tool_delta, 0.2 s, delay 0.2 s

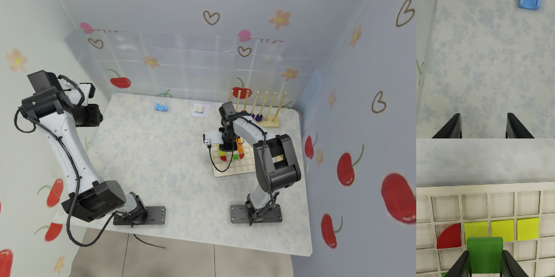R 56 846 446, -22 97 10, -12 -12 99, 24. L -384 589 422, -2 86 51, 100 1 2, 34. Camera 914, -1 87 50, 100 1 0

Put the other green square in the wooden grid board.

R465481508494495496494 L500500500500500500499
